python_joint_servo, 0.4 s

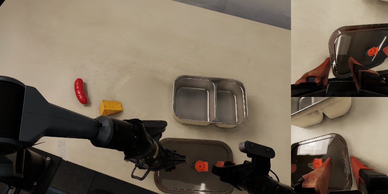R joints 2 79 -5 91 21 -91, 174 -220 21, 36 34 -87, 14 -94 -31, 47. L joints -64 105 -50 -17 23 -63, 124 -41 20, 4 -31 -95, 20 -93 31, 47. Camera -9 -38 720, 41 14 -90, 32 -95 0
right.servo_j([0.030, 1.388, -0.094, 1.580, 0.374, -1.584])
right.gripper.move(0.047)
left.servo_j([-1.110, 1.832, -0.878, -0.294, 0.401, -1.101])
left.gripper.move(0.047)

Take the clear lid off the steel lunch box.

right.servo_j([-0.273, 1.343, -0.141, 1.145, 0.594, -1.434])
right.gripper.move(0.046)
left.servo_j([-1.081, 1.729, -0.768, -0.335, 0.358, -1.030])
left.gripper.move(0.046)
